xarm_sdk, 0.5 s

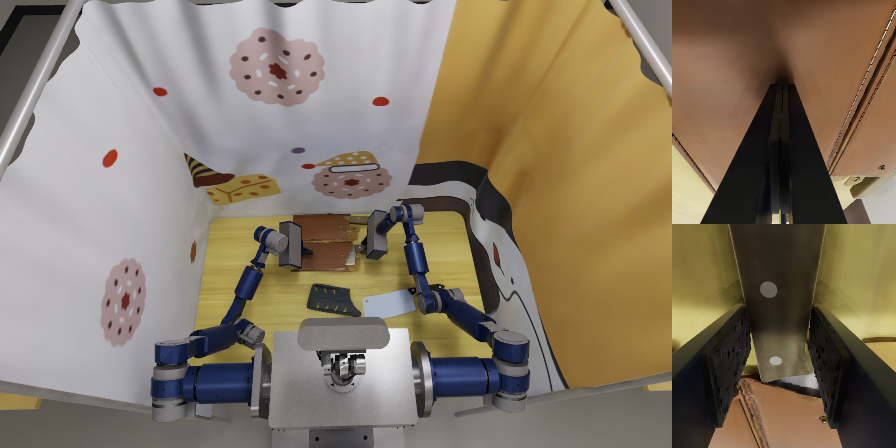R 519 -114 25, 9 24 -97, -99 9 -7, 30. L 503 100 25, 19 -42 -89, 98 0 21, 0. Camera -112 21 1369, 48 -2 -88, -3 -100 1
right.set_servo_cartesian([519.4, -113.5, 24.6, -176.1, 14.2, -94.3])
right.set_gripper_position(301)
left.set_servo_cartesian([502.9, 100.4, 25.3, 166.7, 24.6, 84.6])
left.set_gripper_position(0)

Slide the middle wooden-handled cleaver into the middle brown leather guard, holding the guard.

right.set_servo_cartesian([520.2, -93.9, 25.1, -176.2, 14.4, -94.3])
right.set_gripper_position(0)
left.set_servo_cartesian([502.8, 100.6, 25.5, 166.8, 24.6, 84.6])
